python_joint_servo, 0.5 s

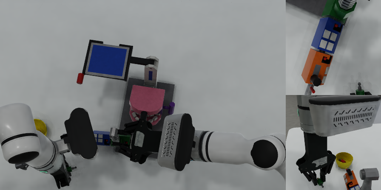R joints 23 109 -120 -81 81 45 -70, 309 69 119, 18 82 -54, 98 -18 6, 16. L joints -47 -78 155 98 -64 -61 1, 250 194 40, 2 -4 -100, -94 -34 0, 11. Camera 91 13 1029, 33 1 -94, 3 -100 0
right.servo_j([0.397, 1.905, -2.101, -1.410, 1.420, 0.784, -1.226])
right.gripper.move(0.016)
left.servo_j([-0.819, -1.362, 2.706, 1.719, -1.110, -1.061, 0.025])
left.gripper.move(0.011)

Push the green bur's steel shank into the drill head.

right.gripper.move(0.000)
left.servo_j([-0.834, -1.335, 2.694, 1.737, -1.142, -1.067, 0.064])
left.gripper.move(0.000)
